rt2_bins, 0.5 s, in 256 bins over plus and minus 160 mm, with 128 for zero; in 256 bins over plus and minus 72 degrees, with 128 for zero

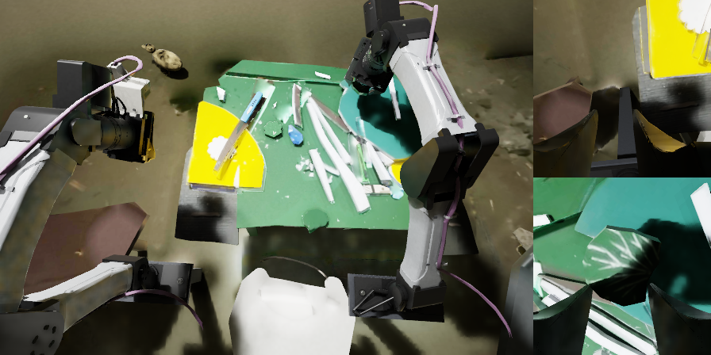R 527 -212 102, 44 -16 -89, -38 -93 -2, 54. L 273 300 166, 42 -6 -90, -13 -99 0, 33. Camera 50 18 727, 30 1 -95, 6 -100 1

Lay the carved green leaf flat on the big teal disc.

0 134 122 112 128 129 128 216 128 128 128 128 128 128 157
